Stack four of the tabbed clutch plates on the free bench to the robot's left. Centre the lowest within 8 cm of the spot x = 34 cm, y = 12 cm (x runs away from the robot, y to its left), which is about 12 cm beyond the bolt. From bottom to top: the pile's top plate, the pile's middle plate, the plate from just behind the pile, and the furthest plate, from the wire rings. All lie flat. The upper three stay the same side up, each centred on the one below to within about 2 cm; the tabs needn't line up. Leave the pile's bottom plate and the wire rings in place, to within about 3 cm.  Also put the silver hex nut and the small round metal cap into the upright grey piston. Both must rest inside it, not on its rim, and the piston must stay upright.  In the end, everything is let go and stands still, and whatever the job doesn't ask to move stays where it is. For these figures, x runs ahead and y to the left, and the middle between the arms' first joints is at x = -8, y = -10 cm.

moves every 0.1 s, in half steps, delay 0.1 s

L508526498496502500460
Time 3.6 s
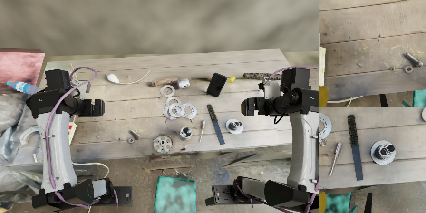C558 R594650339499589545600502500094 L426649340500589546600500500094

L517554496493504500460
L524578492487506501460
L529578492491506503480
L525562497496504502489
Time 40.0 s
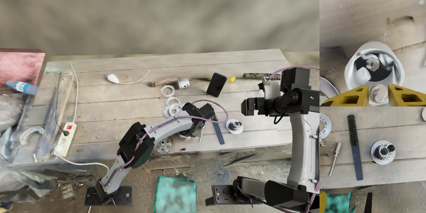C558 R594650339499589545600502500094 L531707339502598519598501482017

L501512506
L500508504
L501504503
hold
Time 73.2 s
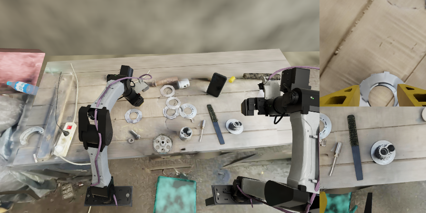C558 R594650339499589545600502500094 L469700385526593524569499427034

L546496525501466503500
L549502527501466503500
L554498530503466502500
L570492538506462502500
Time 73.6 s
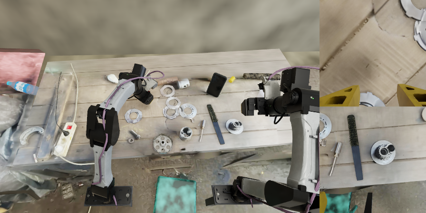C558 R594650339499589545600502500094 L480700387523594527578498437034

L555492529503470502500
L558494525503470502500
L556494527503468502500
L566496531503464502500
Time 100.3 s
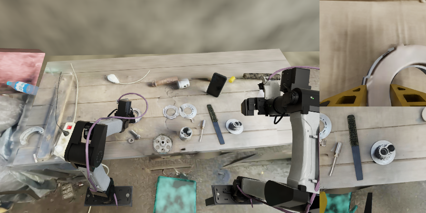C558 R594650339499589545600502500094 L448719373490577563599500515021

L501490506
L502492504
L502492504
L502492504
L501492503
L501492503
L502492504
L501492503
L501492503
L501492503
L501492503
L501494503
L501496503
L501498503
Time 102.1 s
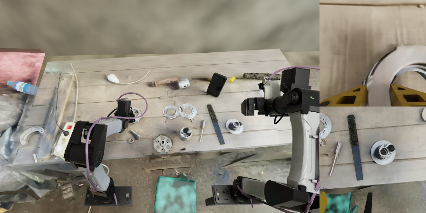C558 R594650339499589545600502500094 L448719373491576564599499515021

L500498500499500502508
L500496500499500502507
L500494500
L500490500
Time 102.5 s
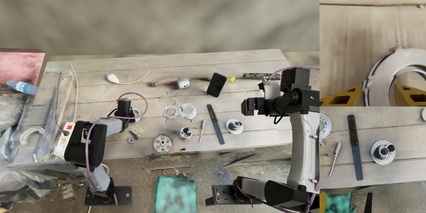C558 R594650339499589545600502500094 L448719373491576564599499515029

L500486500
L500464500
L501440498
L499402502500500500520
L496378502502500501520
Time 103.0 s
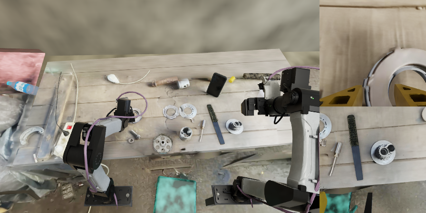C558 R594650339499589545600502500094 L448717373491577563599500515029

L475378503497500501512
L453390499493500503500
L447434494488500504500
L458468487486504503500
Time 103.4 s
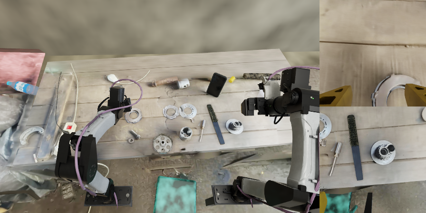C558 R594650339499589545600502500094 L443694378490572568598497517049

L476492485484506502500
L486494489487506501500
L488484497494504501500
L489482502
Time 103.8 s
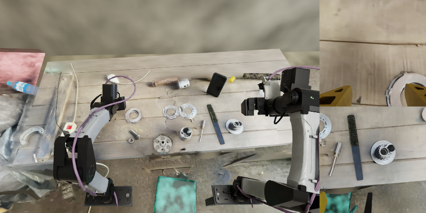C558 R594650339499589545600502500094 L438692377490576565599499517049

L487484501
L486482503
L489484502
L494486501
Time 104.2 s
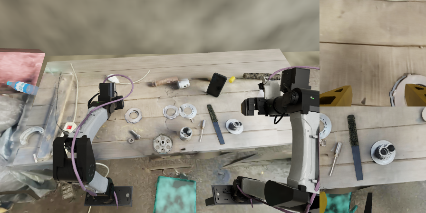C558 R594650339499589545600502500094 L436691377490576565599499517049

L500492500
L501492498
L501492498
L501492498
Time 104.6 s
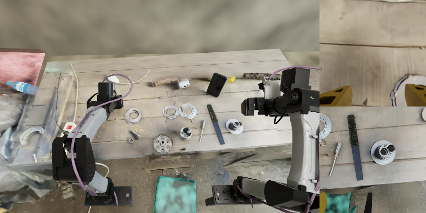C558 R594650339499589545600502500094 L435691377490576565599499516049

L500492500
L500492500
L501492498
L500490500
L501492498
L501490498
L500490500
L500490500
L500490500
L500490500
L500490500
L500492500
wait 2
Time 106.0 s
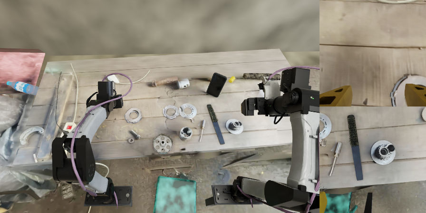C558 R594650339499589545600502500094 L435690378490576564599499516049

hold
hold
hold
hold
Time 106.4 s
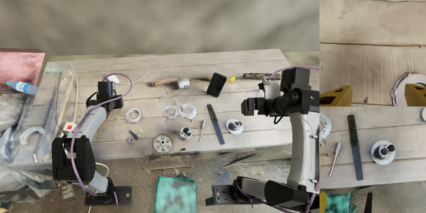C558 R594650339499589545600502500094 L435690377490577564599500516049

done
